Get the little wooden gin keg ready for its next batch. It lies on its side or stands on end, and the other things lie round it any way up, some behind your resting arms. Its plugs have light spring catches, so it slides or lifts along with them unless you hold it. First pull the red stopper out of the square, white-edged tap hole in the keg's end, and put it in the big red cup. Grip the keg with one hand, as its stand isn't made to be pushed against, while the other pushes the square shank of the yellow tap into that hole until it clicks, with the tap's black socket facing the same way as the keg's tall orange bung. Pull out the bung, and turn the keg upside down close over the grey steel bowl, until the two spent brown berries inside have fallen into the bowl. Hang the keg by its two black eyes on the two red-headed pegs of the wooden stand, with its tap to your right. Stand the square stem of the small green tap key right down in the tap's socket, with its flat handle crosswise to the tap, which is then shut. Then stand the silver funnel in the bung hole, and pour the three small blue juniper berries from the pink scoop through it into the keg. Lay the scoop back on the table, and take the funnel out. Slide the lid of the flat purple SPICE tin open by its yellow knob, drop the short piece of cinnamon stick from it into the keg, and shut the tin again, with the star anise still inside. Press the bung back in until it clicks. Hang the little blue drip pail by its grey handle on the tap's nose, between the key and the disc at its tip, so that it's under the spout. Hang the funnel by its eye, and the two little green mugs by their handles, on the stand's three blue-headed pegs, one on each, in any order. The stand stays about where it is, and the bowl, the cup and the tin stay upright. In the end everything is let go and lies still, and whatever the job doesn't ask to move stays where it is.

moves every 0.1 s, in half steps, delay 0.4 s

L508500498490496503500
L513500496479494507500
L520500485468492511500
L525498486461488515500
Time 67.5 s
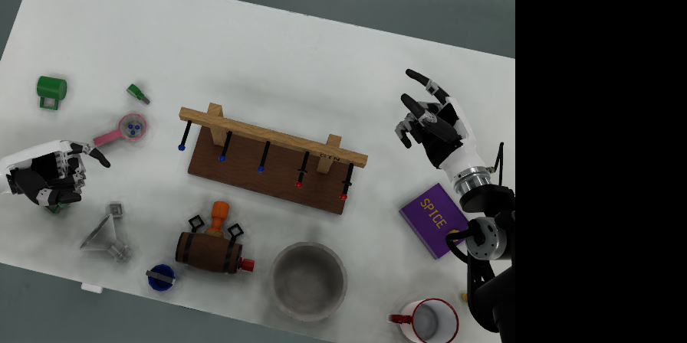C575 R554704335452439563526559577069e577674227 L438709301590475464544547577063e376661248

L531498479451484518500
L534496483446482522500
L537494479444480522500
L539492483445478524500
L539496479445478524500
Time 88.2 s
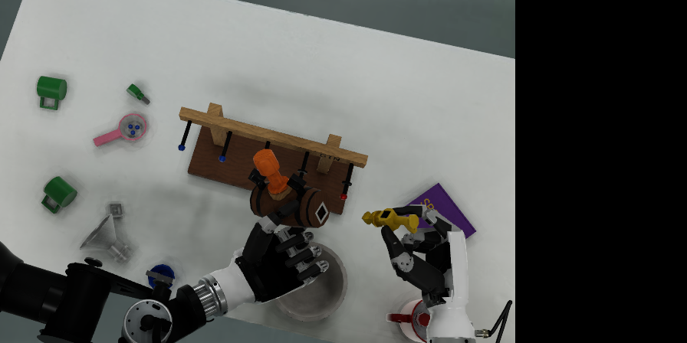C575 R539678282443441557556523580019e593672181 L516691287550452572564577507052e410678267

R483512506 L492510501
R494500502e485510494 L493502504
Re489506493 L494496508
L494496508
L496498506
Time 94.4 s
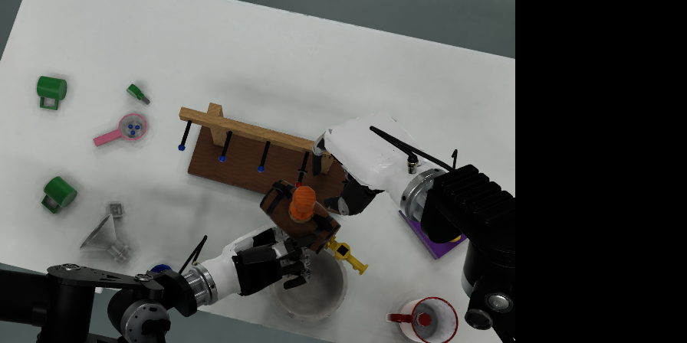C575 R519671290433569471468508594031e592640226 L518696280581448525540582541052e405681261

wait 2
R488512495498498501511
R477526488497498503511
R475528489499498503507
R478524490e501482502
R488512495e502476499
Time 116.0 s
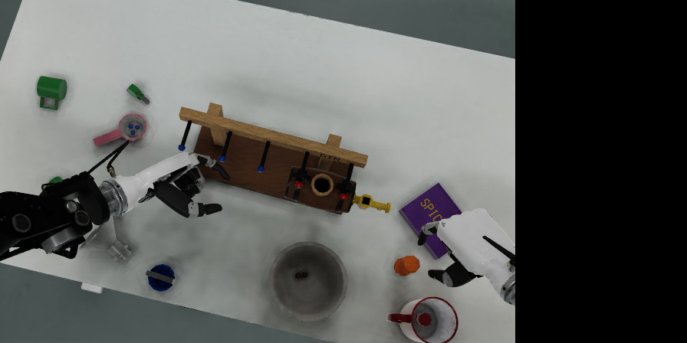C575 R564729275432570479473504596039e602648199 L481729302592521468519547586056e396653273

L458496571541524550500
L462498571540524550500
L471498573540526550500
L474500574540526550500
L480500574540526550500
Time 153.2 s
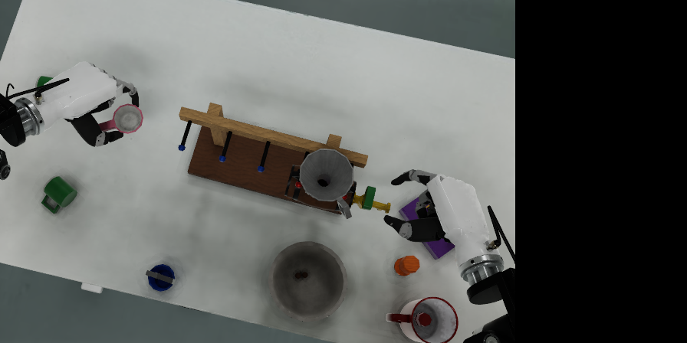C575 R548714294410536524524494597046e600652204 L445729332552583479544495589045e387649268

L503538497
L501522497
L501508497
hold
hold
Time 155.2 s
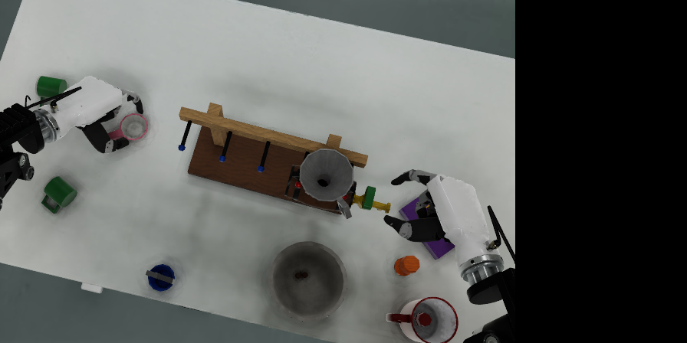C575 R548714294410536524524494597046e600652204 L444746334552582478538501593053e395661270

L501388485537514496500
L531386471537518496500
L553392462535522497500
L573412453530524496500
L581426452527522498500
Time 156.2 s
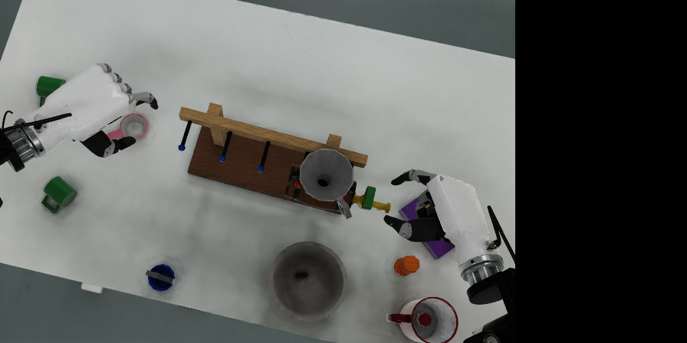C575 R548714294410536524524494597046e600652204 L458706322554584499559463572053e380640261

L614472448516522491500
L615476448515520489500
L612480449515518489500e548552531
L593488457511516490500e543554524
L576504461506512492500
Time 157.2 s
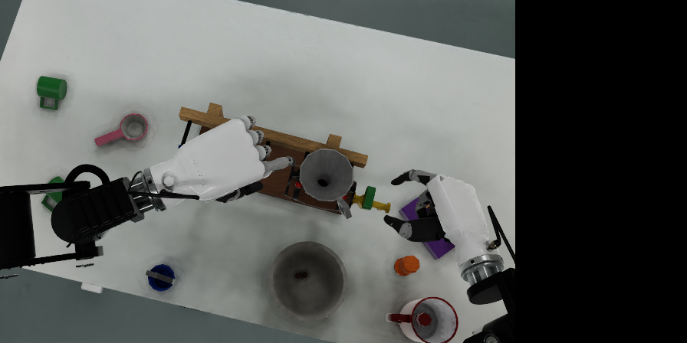C575 R548714294410536524524494597046e600652204 L505694300564577504570440538054e394654272

hold
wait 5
L504506501500500500464
L509510501500500500464
L511514501500500500487
L513514500
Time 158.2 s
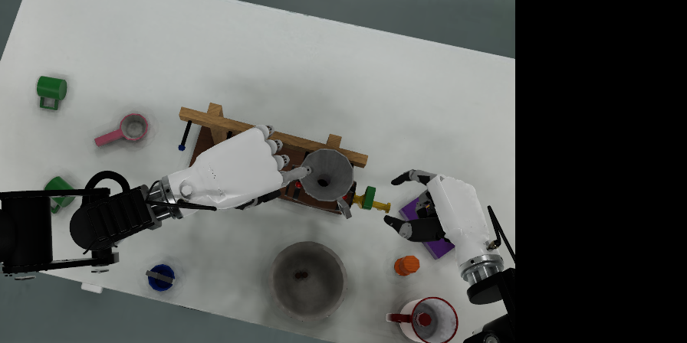C575 R548714294410536524524494597046e600652204 L510694298566575504570437535054e398657273

L513514500
L513512500
L517520501
L523526501
L516518499
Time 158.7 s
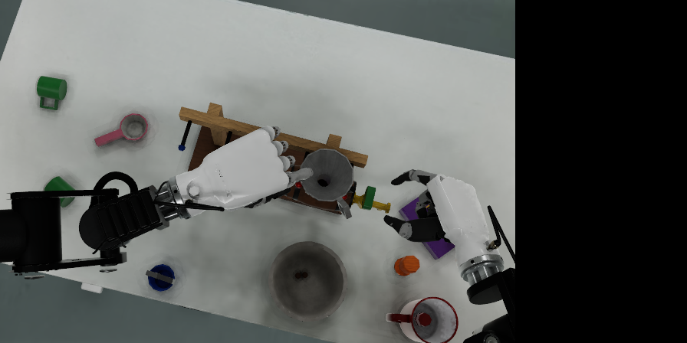C575 R548714294410536524524494597046e600652204 L512697299566575505570437535022e401659274

L507504496e503514495
Le496510495
L499504496
hold
hold
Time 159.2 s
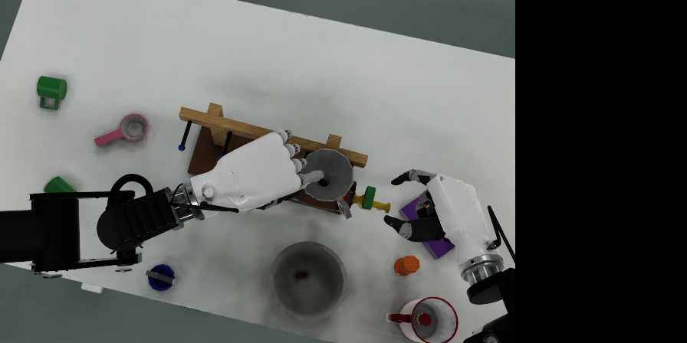C575 R548714294410536524524494597046e600652204 L516701299566575505569437535022e405663275

hold
L502498499500500500478
L502500499500500500478
hold
hold
hold
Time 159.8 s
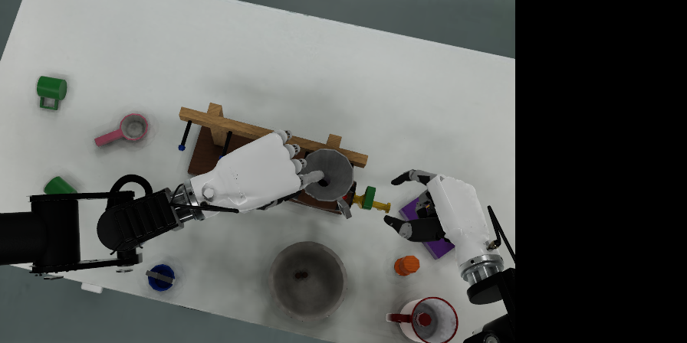C575 R548714294410536524524494597046e600652204 L516701299565575505570437535012e404664274

hold
hold
hold
hold
hold
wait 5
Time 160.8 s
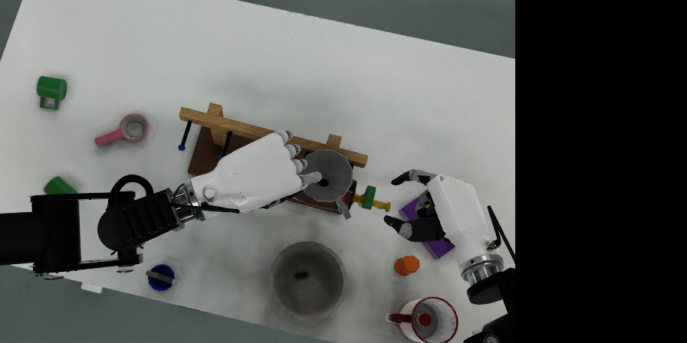C575 R548714294410536524524494597046e600652204 L516701299566575505570437535000e404664274

hold
hold
hold
R513508496500496487487 L498482501
R525516494500490475487 L498466501
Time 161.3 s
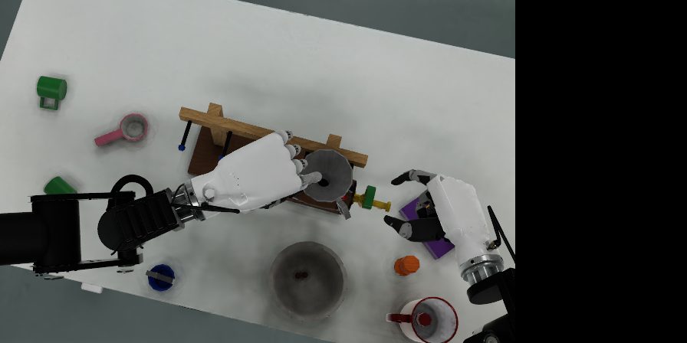C575 R548714294410536524524494597046e600652204 L516701299566575505570437535000e404664274

R541522491500484462495 L496454499496500495500
R551526490500480454500 L492456496492498490500
R560530489500478448500 L475468483481496481500
R563532488501476445500 L462480473471494469500
R563532488498474444500 L438504465464488466500
R563532488498476444500 L422516462458484463500e435552416
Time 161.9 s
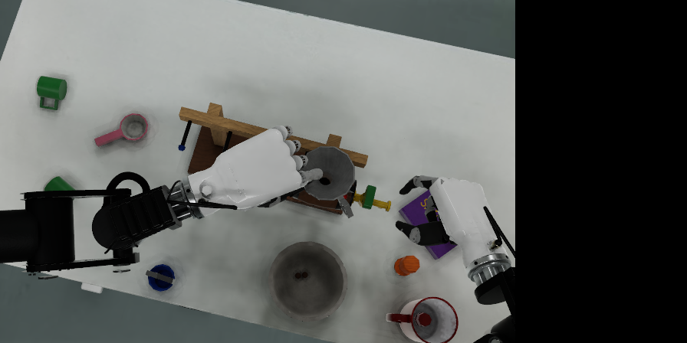C575 R553717293416551518515491598039e601650204 L516696298567574503569437537000e403662274

R556528490500478449500 L408534463460482467500e432558396
R551528488500478454500 L398560459459480471500
R541522491500482460500 L389572469459472471500
R534520493500486466500 L383596469455468473500e480568298
R524514496501488477500 L386610478454462475500
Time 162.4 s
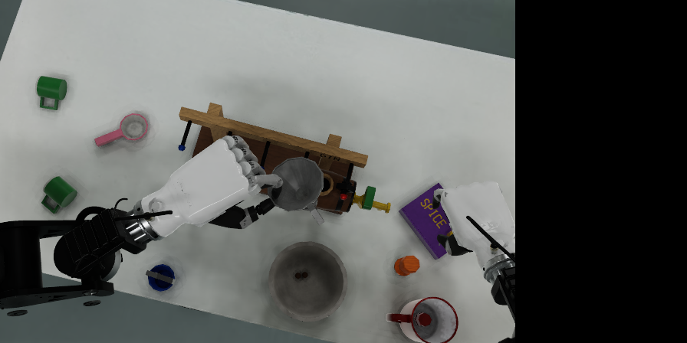C575 R570727288454589500484492598039e601645206 L503690291587548493543432559000e391669260

R518512496501492483500 L393608493457458476500
R510506499501496489500 L414590526466456480500
L432580550469456483500
L464552564477464487500
L488534567482474491500e558538490
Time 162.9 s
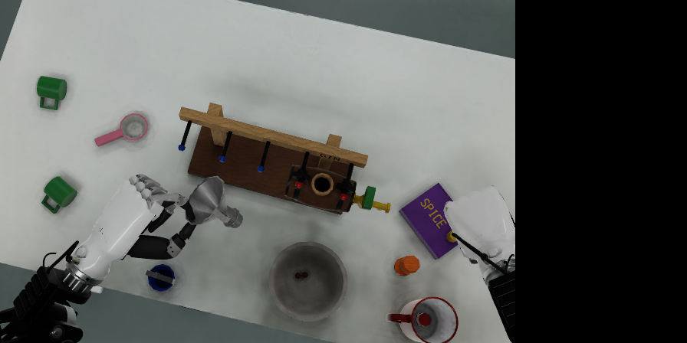C575 R580732286484599496468499595038e601644208 L474707288597522508505449586000e385684222

L505510559494488494500e554534497
L519504538496498495500
L512496523
L504494511e509506501
L501498504
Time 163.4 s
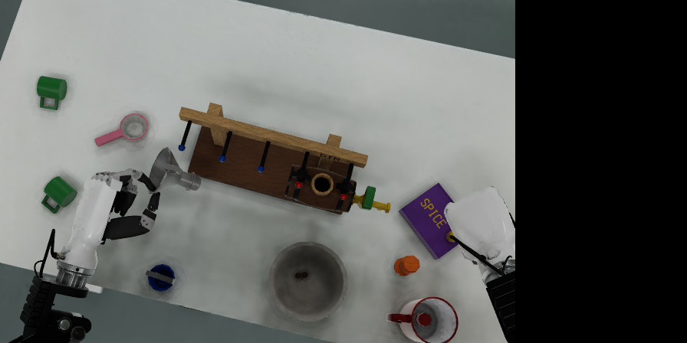C575 R581732286487599496467500594038e601644208 L461722302593515534472469591000e395692212

hold
hold
hold
hold
hold
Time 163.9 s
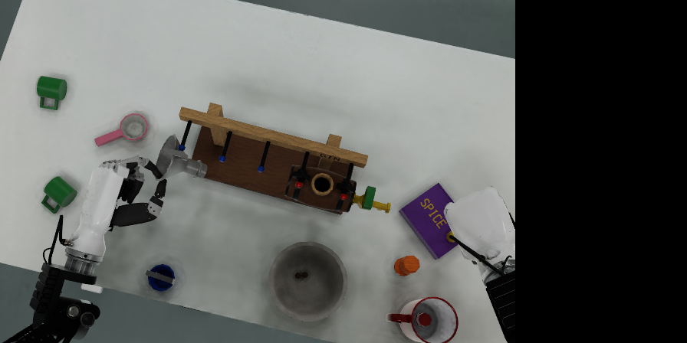C575 R581732286487599496467500594038e600644208 L463722306593514535471470591000e400694213

L499502504499500503500
L499502509496500506500
L504496518
L508494525e523512501
L509496529e532516502
L514500525
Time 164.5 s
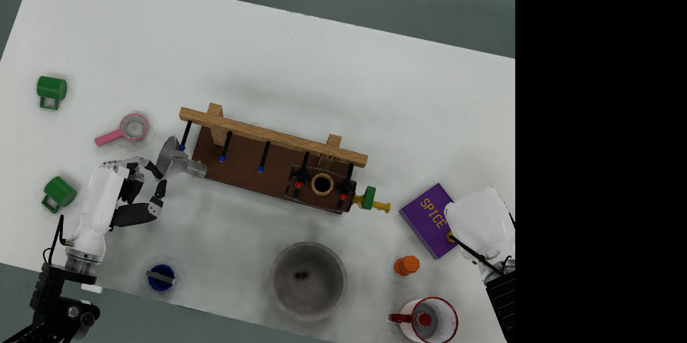C575 R581732286487599496467500594038e600644208 L463723306593515535471471591000e400694213

L509502516
L504504507
hold
hold
hold
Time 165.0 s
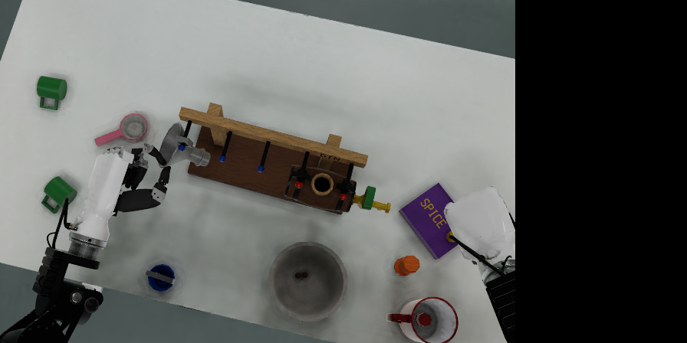C575 R581732286487599496467500594038e600644208 L464723311592517534471472592000e403696215

hold
R497522499
R495544497499500503500
R491550492
R492544494
R495526497
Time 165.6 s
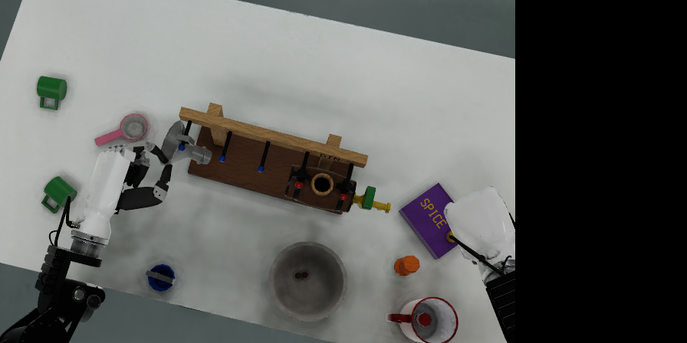C575 R581733286487599496467500594038e600645208 L464723312592517534471471592000e404697215

R497510497
hold
hold
R500500500500500500463
R500500500500500500463
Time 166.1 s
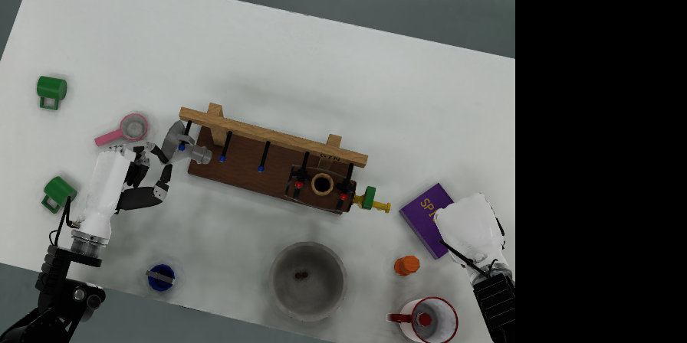C575 R579742286486599495467500594038e599650211 L464723312592517534471472592000e404697215

R500500500500500500489
R500500500500500500488
R500500500500500500488
hold
hold
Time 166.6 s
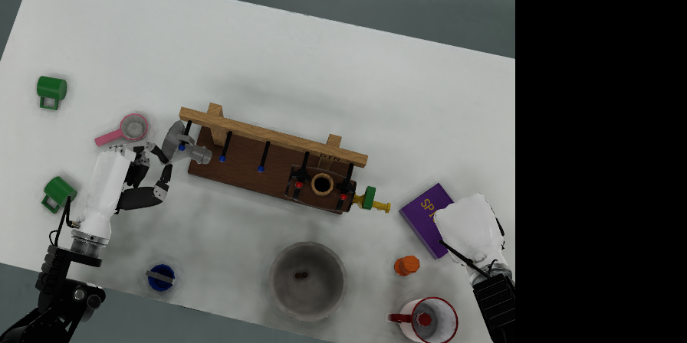C575 R579742286486599495467500594016e599650211 L464723312592517534471472592000e404697216

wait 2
R500506500
R500512500
R499510498
R500510494
R512508473
R525508454
R534508443
R534508443
R534506443
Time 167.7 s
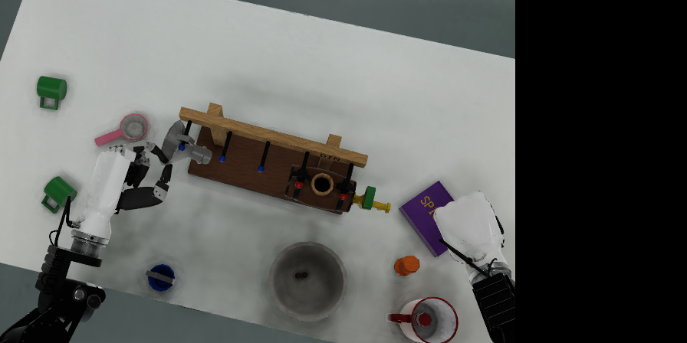C575 R580742286486599497467498594016e599650211 L464723312592517534471472592000e404697216

R534506443
R531506448
R529504453
R517504469
R506506485
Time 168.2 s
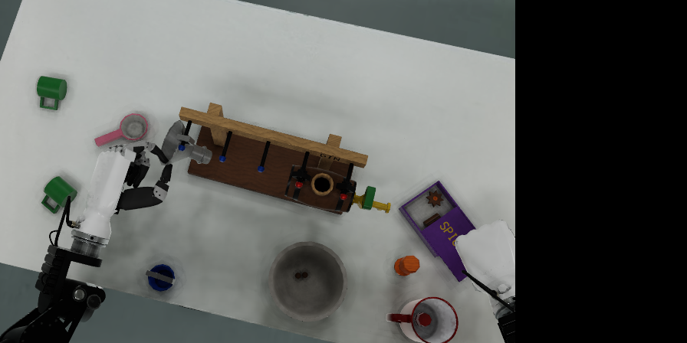C575 R587742275486599497467498594016e602647203 L464723312592517534471472592000e404697216

R500506494
R500504494
R500504494
R500506494
R500504494
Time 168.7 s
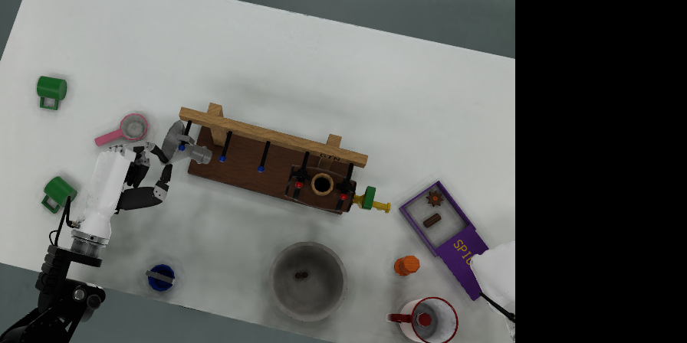C575 R592742268486599496467499594016e603645199 L464723312592517534471472592000e404697216

R500504494
R501504496
R501504496
R501502497
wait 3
R502500499500500500523 L500500500500500500532
R500500500500502500523 L500500500500500500532
R501500502500502500513 L500498500500500500519
R497492511504500501505 L500498500500500500505
R497492511
R498494507
R499496504
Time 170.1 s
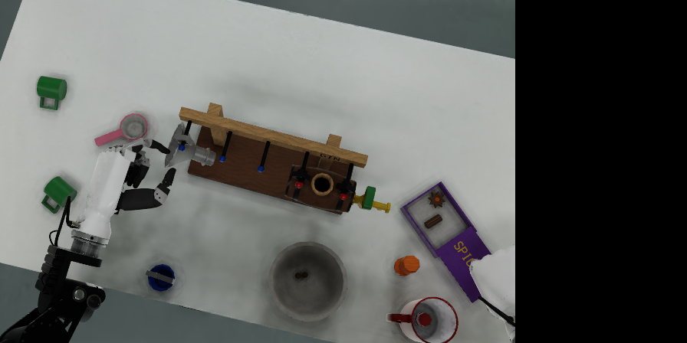C575 R592744266487599493467502594027e603645199 L464724312592517534471472592024e404697216

hold
hold
R503474503 L480496492
R508450504 L462494485
R504442513503496495500 L459496484
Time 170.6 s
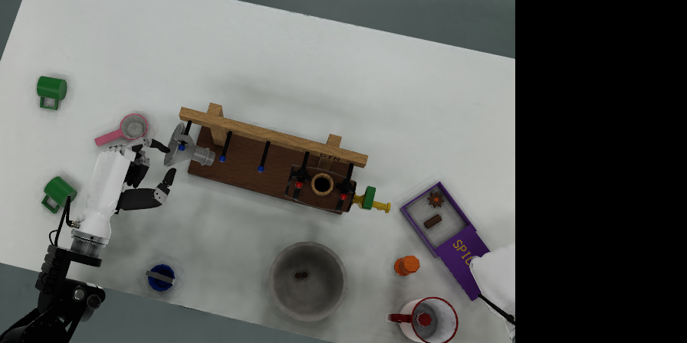C575 R592743267487599495467501595028e603644198 L464723312592517534471472592025e404697215

R495446525505492490500 L468498485
R467472553509484482500 L483498493
R447498576513480477500 L495500497e509502489
R432514577511480482500 Le513506489
R439520566508484485500 L503500497
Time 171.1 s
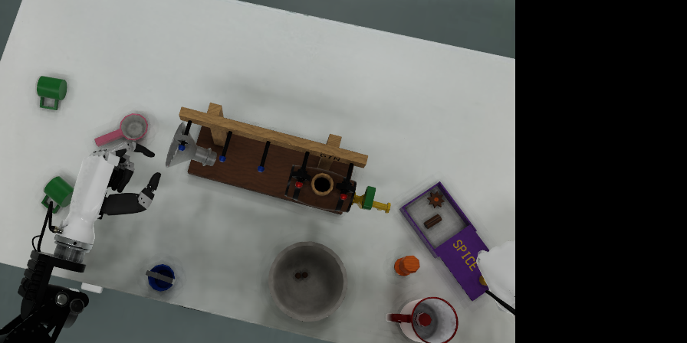C575 R592734269489599496465500594028e603640197 L458722310592517534471472592025e400695213

R455516550506488487500
R466510538505490490500
R483506520503494495500e488502529
R493502504e495494516
hold
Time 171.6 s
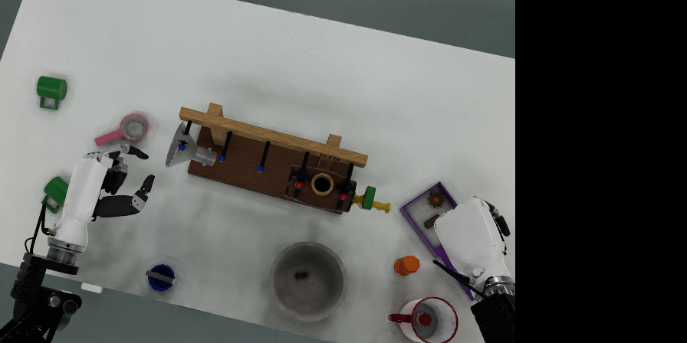C575 R580734286506600505451499587029e600646208 L456722309592517534471472592025e401694211

hold
hold
hold
hold
hold
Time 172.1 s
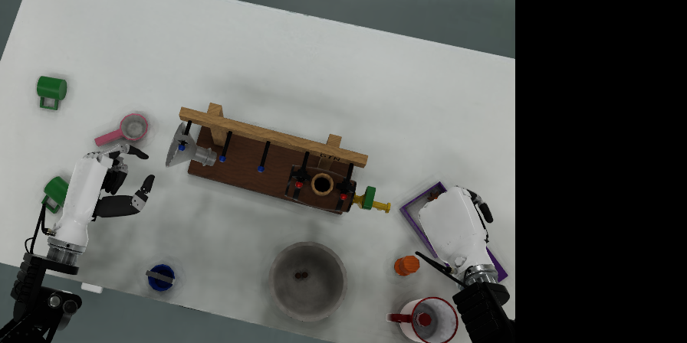C575 R577734290510599507448499585029e598648213 L456722309592517534471472592025e401694211

R482514504500500500496
R463528508
R466544507
R483552506
R495550504
R498544501
R499526498e488508514
R499510496e494498513
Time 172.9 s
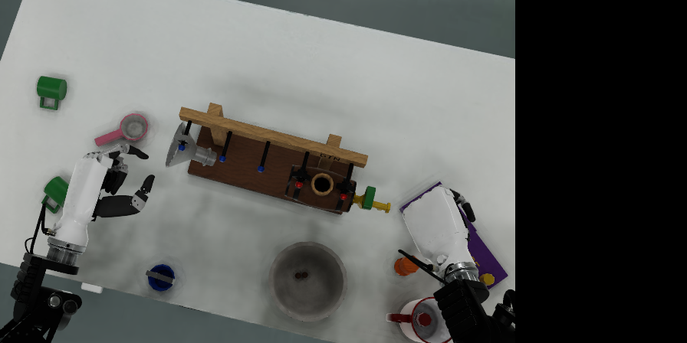C575 R572741292509599507448499586029e596652217 L456722309592517534471472592025e401695211

R497498503
hold
hold
hold
hold
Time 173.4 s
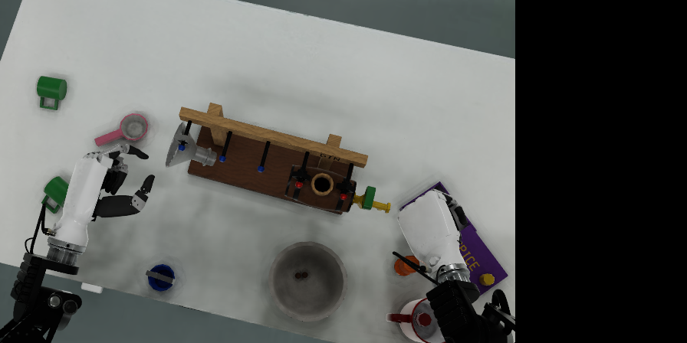C575 R572748292509599507448499586029e593656220 L456722309592517534471472592025e401695211

hold
R501500502500500500471
R500500500500500500471
R500500500500500500494
R500500500500500500494
R502500499500500500494
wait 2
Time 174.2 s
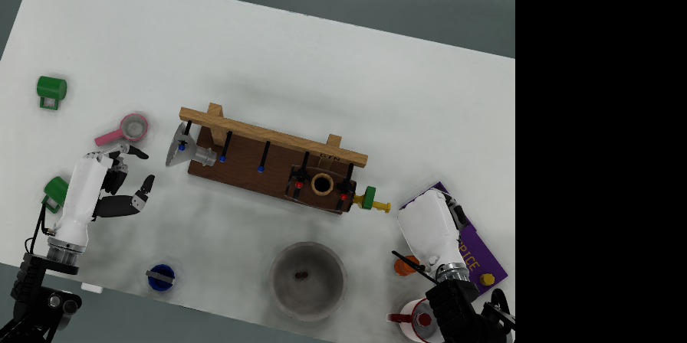C575 R572747292509599507448499585010e593656220 L456722309592517534471472592025e401695211

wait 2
R500478500
R500456500
R497440503499504509494
R492436507499510515494
R476424510500518532494
R457416510498522547494
R442406515501524554494
R432400516502524556494
R421404517502520556494
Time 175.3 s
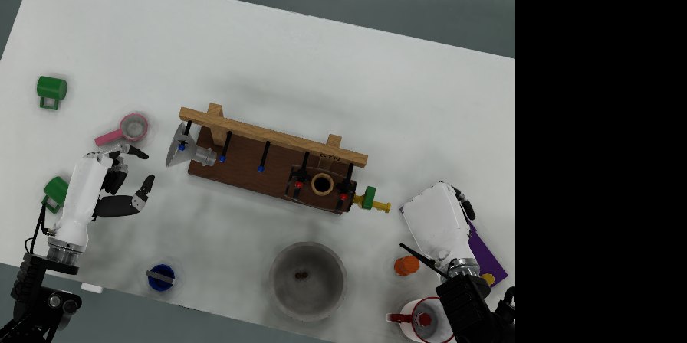C575 R569735292500600505453495588010e596648217 L456722309592517534471472592025e401695211

R417410517503518556494
R415420515501516554494
R416430515500516552494
R415444515500516557494
R410456515498516559494
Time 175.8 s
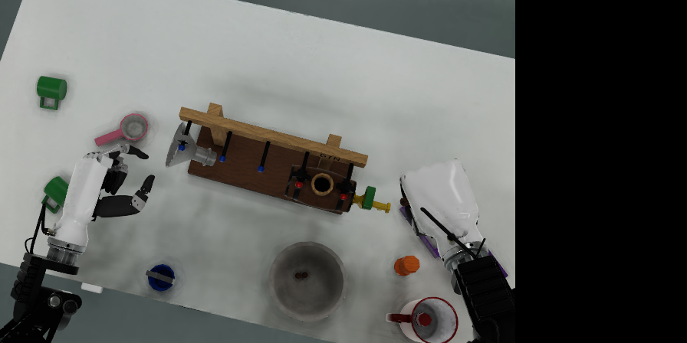C575 R552712295452587510481479596010e599642212 L456722309592517534471472592025e401695211

R426484512495518556494
R437504506494518552494
R463530504494518540494
R477544501495514529494
R489544497496506514494e486556488
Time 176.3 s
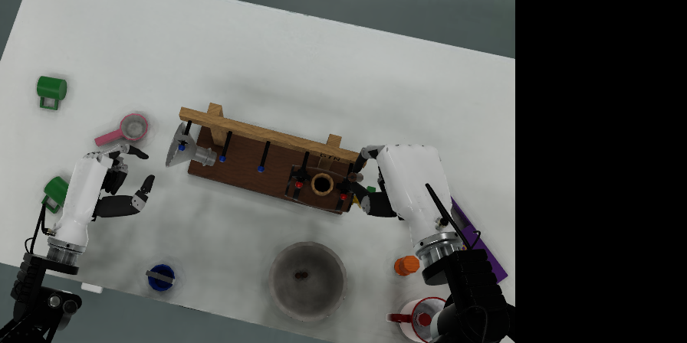C575 R530696300417551521510476596010e597647215 L456722309592517534471472592025e401695211

R493536498e489546485
R497522497
R497508499
hold
hold
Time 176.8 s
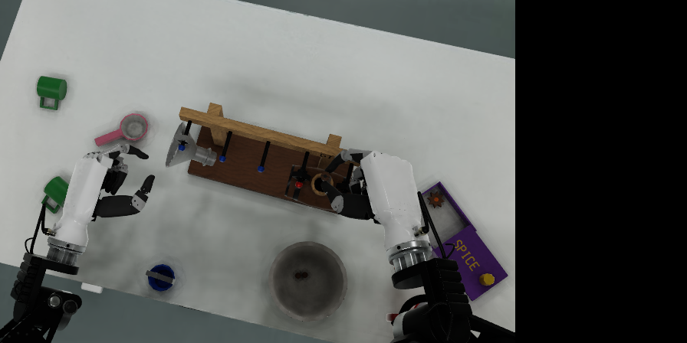C575 R523702301409529530526483595010e593660216 L456722309592517534471472592025e401695211

hold
R496508499490502501494
R496514501481502500494
R495510504481502500494
R497508505483504499494
R499504503489502499494
hold
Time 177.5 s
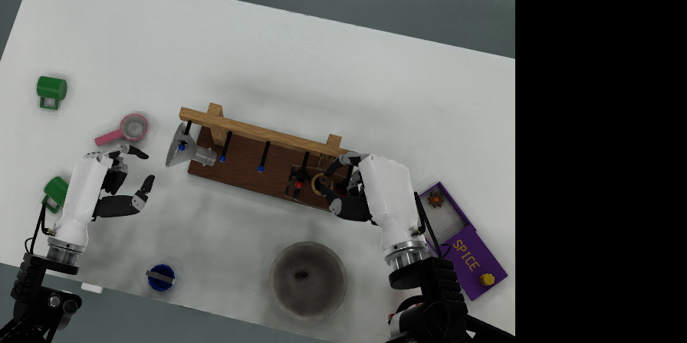C575 R523706301409530529527489596010e592663216 L456722309592517534471472592025e401695211

hold
hold
hold
R501500502500500500521
R501500502500500500521
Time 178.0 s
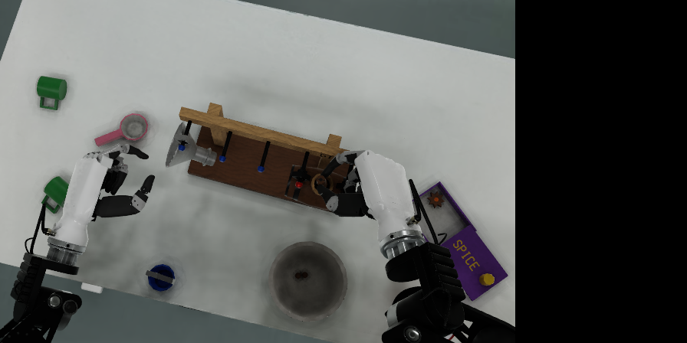C575 R522707301410533527528498596010e592661218 L456722309592517534471472592026e401695211

R500500500500500500510
hold
hold
hold
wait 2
R511480496
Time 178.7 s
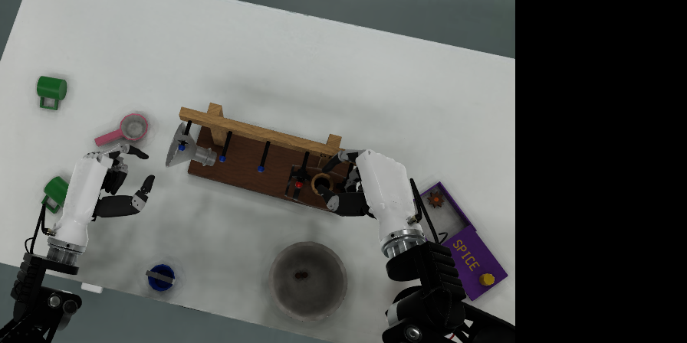C575 R523707302410534528529498596020e592661218 L456722309592517534471472592026e401695211

R525462492
R543462490502498493500
R549474484500496487500
R571494473500492475500
R589510465503488463500
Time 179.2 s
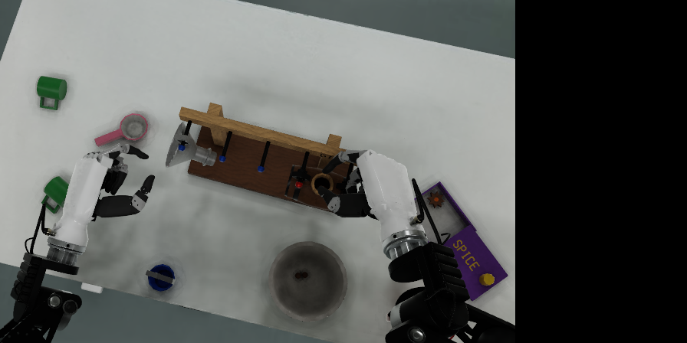C575 R524705301410533527528499596020e593660217 L456722309592517534471472592026e401695211

R608532456502484453500e528436451
R614544450500480448500e522440451
R617550451499480446500
R614560450500480448500
R611566447498480450500
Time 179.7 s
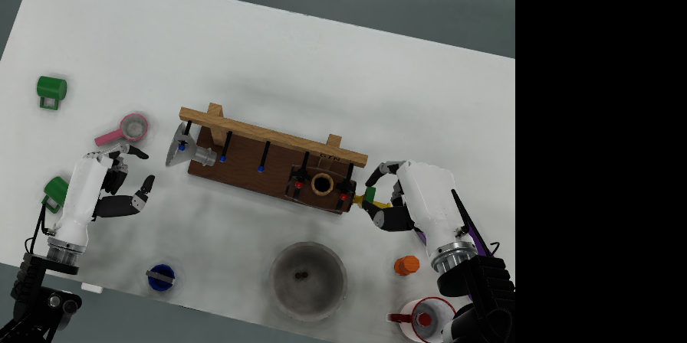C575 R540703293417552519518493598020e600649208 L456722309592517534471472592026e401695211

R610568443497480451500
R603564448497480453500
R596560452496480457500
R581550459497482465500
R570540463498486469500
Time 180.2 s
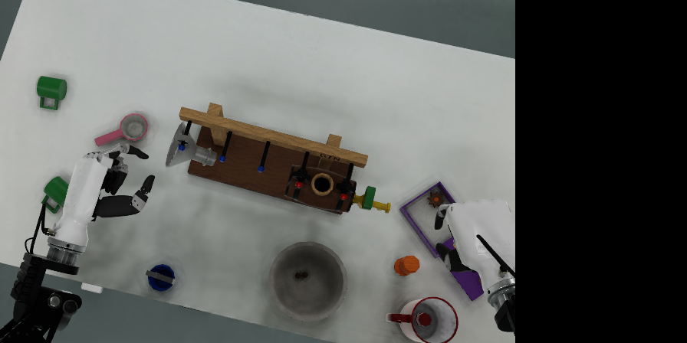C575 R568718280448586505492490599020e603640197 L456722309592517534471472592026e401695211

R551528471499488477500
R541522478497492484500
R523512488498496492500
R507504496
hold
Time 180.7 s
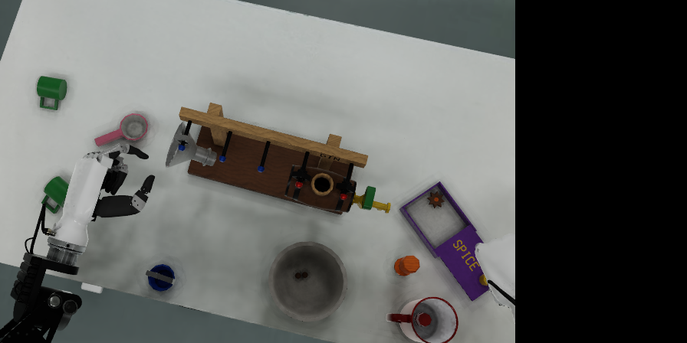C575 R589731270480598497472497596020e604639194 L456722309592517534471472592026e401695211

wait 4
R499522498499500498512
R496544499499498498512
R489548499500498500507
R489542499
R491524499
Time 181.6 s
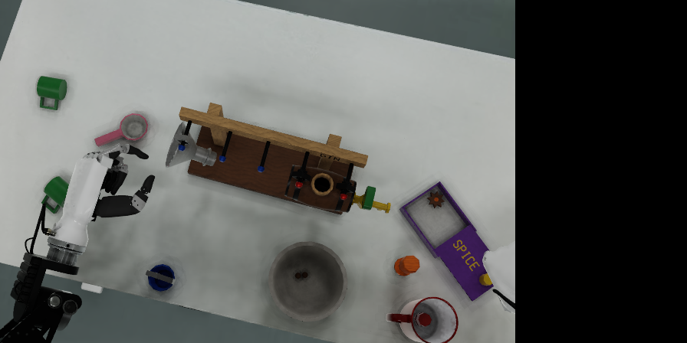C575 R593733268486599496469499595023e604640193 L456722309592517534471472592026e401695211

R496508499
hold
hold
hold
hold
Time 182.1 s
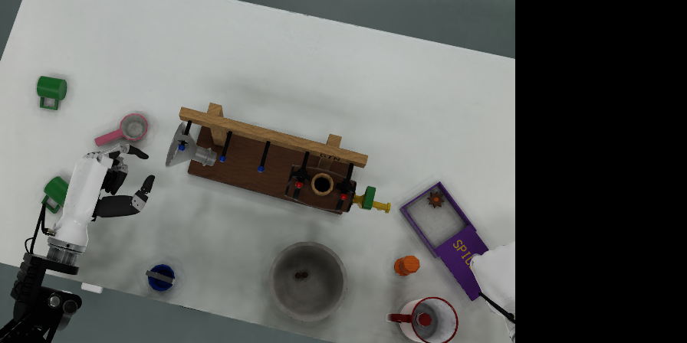C575 R591742268486599496469500595029e603646197 L456722309592517534471472592026e401695211

R498500501500500500467
R498500501500500500467
R498500501500500500487
R500500500500500500487
R500500500500500500487
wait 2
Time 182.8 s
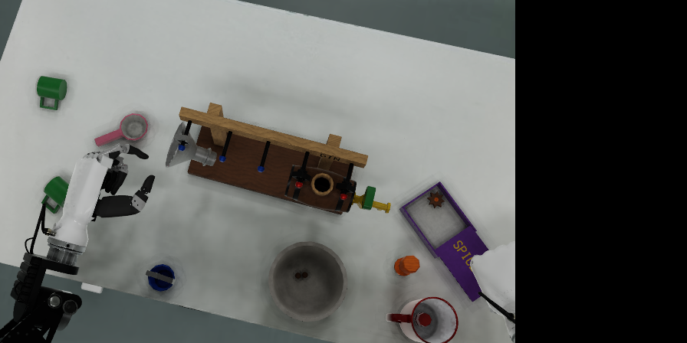C575 R591742268486599496469500595017e603646197 L456722309592517534471472592026e401695211

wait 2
R500504500
R500508500
R499508498
R501506496
R490504514
R478504535
R469504546
R469504546
R470506543
R470506543
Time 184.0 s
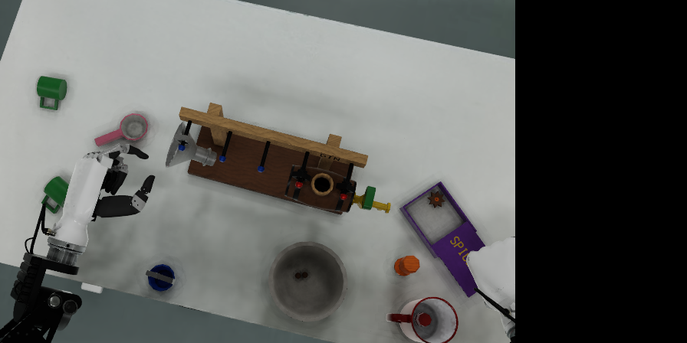C575 R590742270486599496469499595017e603647198 L456722309592517534471472592026e401695211

R474508536
R478508530
R488508514
R498508501
R498508494
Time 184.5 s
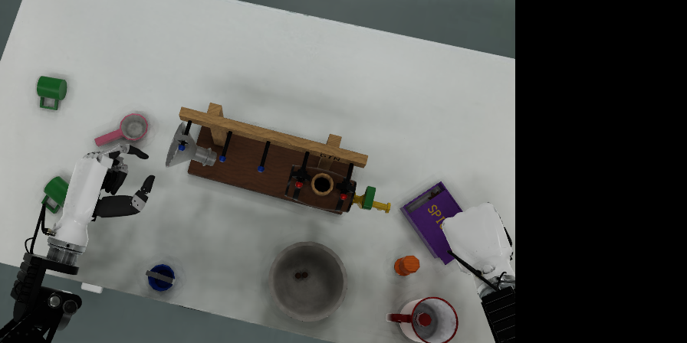C575 R581742284486599497468498595017e600651207 L456722309592517534471472592026e401695211

R500508494
R500508494
R500508494
R500508494
R500508494
R500508494
R500508494
R500508494
R500508494
R500508494
R500508494496500499523
R500508494496500499523
R500508494498500501512
R499502498500500500505
hold
